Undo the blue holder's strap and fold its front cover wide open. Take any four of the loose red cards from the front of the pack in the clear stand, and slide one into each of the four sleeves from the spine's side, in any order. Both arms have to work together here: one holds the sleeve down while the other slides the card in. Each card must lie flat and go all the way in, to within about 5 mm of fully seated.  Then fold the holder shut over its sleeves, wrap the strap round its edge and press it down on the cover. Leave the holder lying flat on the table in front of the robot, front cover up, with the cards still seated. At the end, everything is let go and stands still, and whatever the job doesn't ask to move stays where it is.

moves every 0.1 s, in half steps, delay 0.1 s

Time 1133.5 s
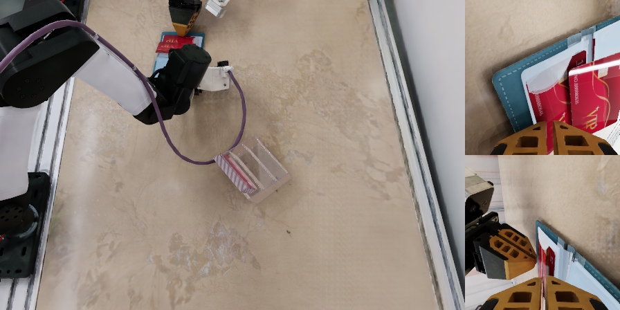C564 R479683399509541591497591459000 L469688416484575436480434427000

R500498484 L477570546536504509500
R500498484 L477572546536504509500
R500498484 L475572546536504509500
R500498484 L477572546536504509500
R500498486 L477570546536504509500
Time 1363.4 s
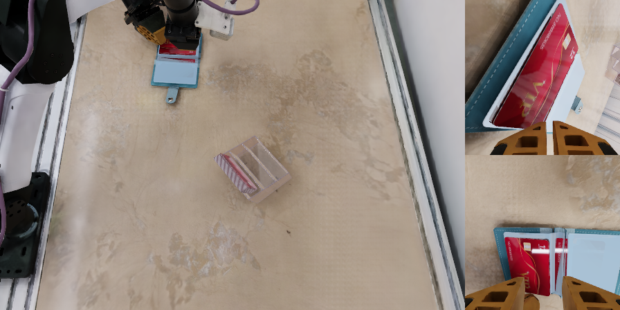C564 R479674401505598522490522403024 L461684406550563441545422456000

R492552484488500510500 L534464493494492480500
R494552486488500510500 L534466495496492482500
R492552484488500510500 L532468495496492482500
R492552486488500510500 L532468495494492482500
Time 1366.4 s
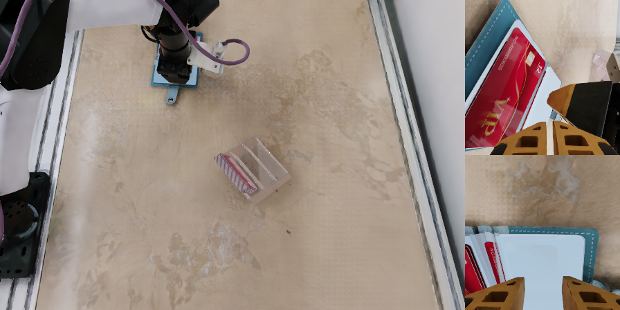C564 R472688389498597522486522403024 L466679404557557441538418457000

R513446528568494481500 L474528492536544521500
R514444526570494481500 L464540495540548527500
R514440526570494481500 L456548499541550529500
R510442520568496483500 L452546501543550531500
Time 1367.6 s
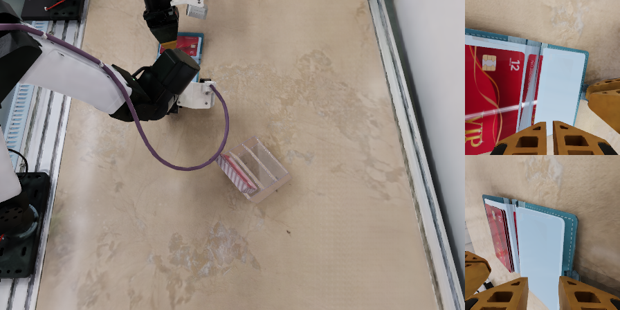C564 R470686384507564576490576436019 L466681398518588456508454412000

R500474506512496496500 L454528517545546529500
R500474506512496496500 L452528525538534527500
R500474506512496496500 L451526531528522523500
R500474506512496496500 L453522533520510520500
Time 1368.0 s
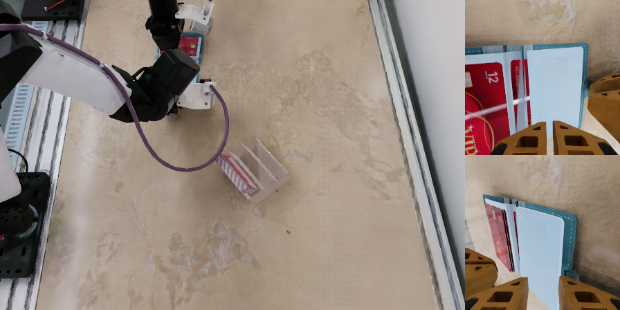C564 R470686384507564576490577436019 L467682396508594467494467406000

R500474506512496496500 L460518525512506518500
R500474508510496496500 L464516521510504518500
R502476508508498494500 L466516519510504516500
R502476508508498494500 L466516521510504516500
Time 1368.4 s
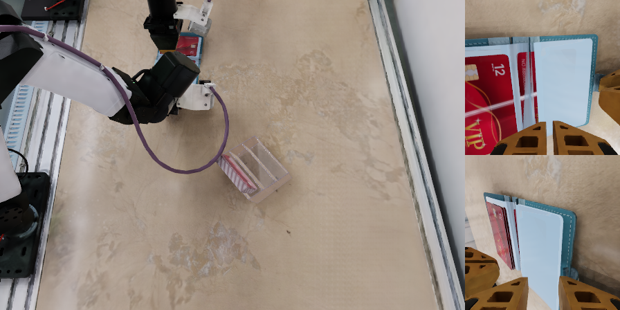C564 R470686384506563577490577438019 L466683397506595469492469405000

R504476508508498494500 L466516521510504516500
R504476508506498494500 L466516521510504516500
R504476508506498494500 L466516521510504516500
R504476508506498494500 L466516521510504516500
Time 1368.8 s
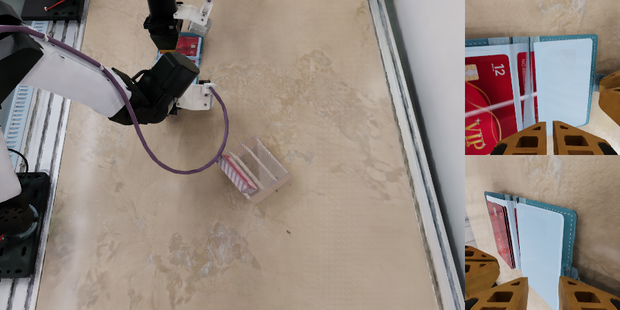C564 R469686384506563578490578438019 L466683397506595469492469405000

R504476508506498494500 L466516519510504516500
R504476508506498494500 L466516521510504516500
R504476508506498494500 L468514519510502516500
R504476508506498496500 L470514517508502514500
R504478508506500496500 L472514517508502514500
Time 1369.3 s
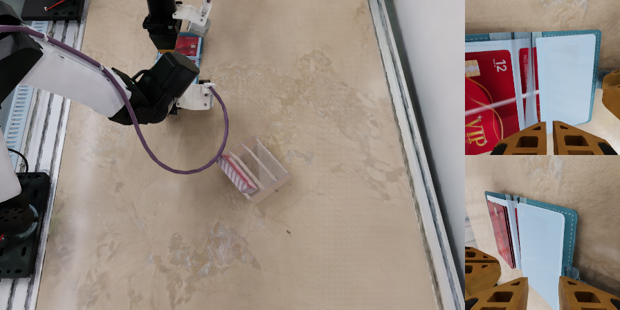C564 R469685384506562578490578438019 L465683397505595470492470405000

R504482506504500496500 L474514516508502514500
R504486506 L474514518508502514500
R504488506 L474514518508502514500
R504488506 L474514516508502514500
R504488506 L474514516508502512500
R504488506 L474514516508502512500
R504488506 L474514516508502512500
R504488506 L474514516508502512500
R504488504 L474514516508502512500
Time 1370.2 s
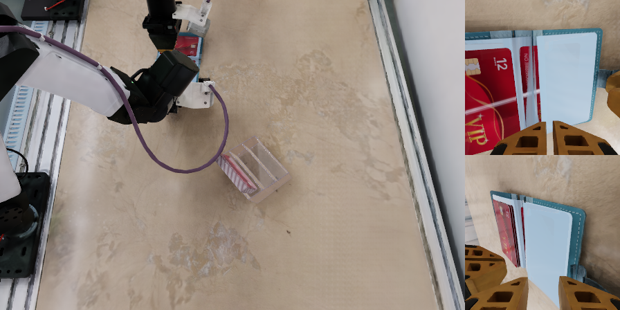C564 R469684384506562578491579439019 L464683398505595470492470405000

R504490504 L476512516506502512500
R504494504 L480512512506500510500
R504496504 L486510508504500508500
R504496502 L490508506502500506500
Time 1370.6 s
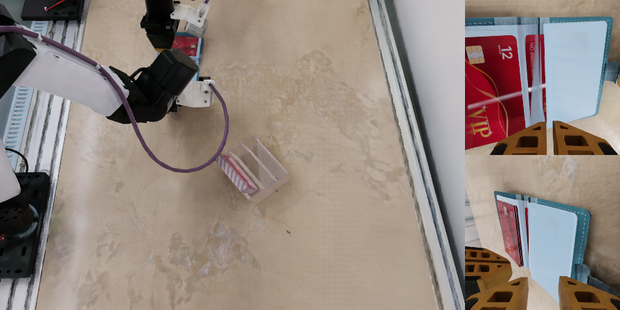C564 R470683385507561579491579439019 L463684399502596472492472404000

R504496502 L492508506
R504496504 L492506504
R504496504 L492506504
R504496504 L492506504
R504496504 L492506504
R504496504 L492506504
R504496502 L494506504
R504496502 L494506504
R504496502 L494504504
R504498502 L494502502
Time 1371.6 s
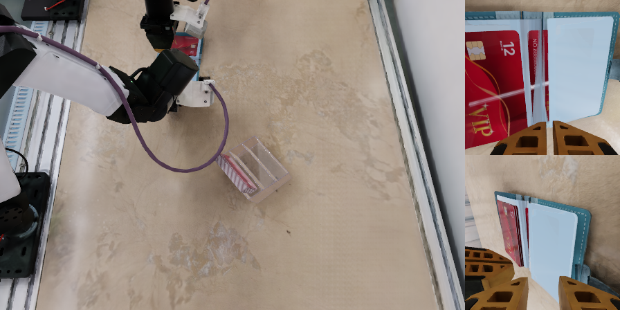C564 R470683385507561579491579440019 L462684399500596473492473404000

R504498502 L496502502
R504496504 L496502502
R502498504 L496502502
R504498502 L496502502
R504498502 L496502502
R504498502 L496502502
R502498502 L496502502
R502498502 L496502500
R502498502
R504498502
R504498502
R502498502
R502498502
hold
R504498502
hold
R502498502
hold
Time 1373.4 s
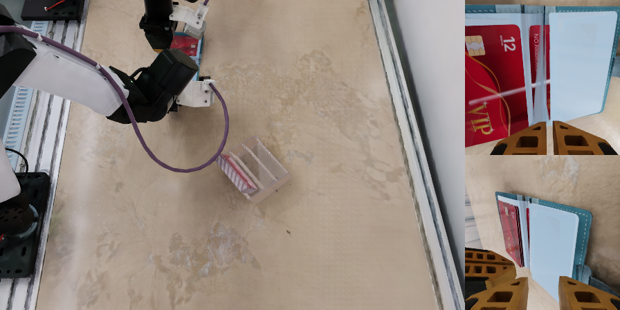C564 R470683385507561579492579440019 L461685399499596473493473404000

R502498502
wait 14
L502512498
L504522498
L506522498
L510522494
L516516488
L516512488496500494500
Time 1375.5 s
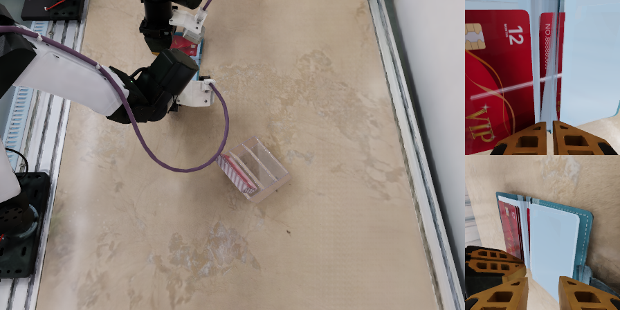C564 R470683385507561579492579440019 L460689400496597475493474404000

L516512490498500494500
L514514492
L512520494
L512522496
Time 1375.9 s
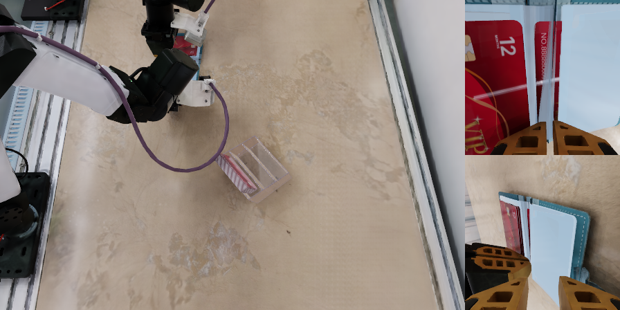C564 R470683385507561579492579440019 L461690399497596473493473404000

L508520500
L508518502
L506512504
L506508504
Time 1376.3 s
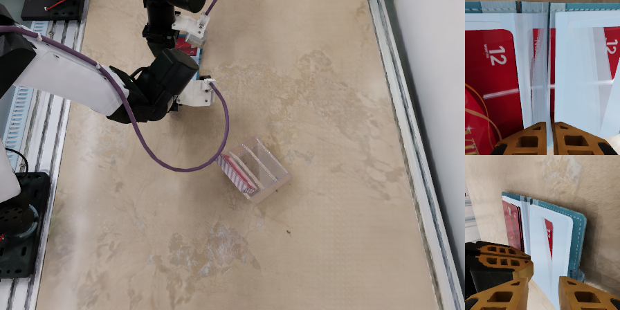C564 R470683385507561579492580440019 L461690398498596472493472404000

L506508506
L506510506
L506508504
L506508504
L506510504
L506508504
L506508504
L506508504
L506508504
L506508504
L506508504
L504508504
L504508504
L504508504
L504508504
R510506502 L504508504
R520510504500498502500 L504508504
R518512504 L504508504
R516522504500496504500 L504508504
R506532500498496504500 L504508504
